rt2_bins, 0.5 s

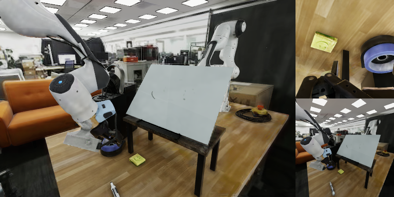R 522 -15 117, 48 12 -87, -28 96 -2, 89. Camera 196 -484 481, 75 60 -29, 62 -79 -2

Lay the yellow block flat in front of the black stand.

0 144 90 111 127 132 94 0
